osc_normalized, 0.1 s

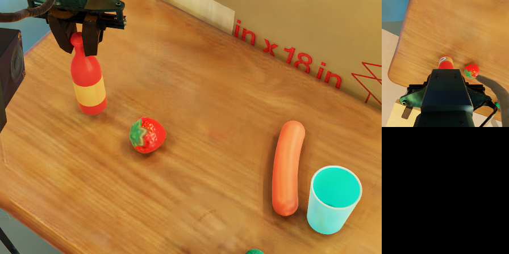R 314 173 120, -2 -1 -100, 44 -90 0, 14. Camera 25 -178 595, 46 34 -82, 59 -81 0

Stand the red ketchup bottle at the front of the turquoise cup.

[-0.052, -0.004, -0.007, 0.000, 0.000, 0.000, 1.00]
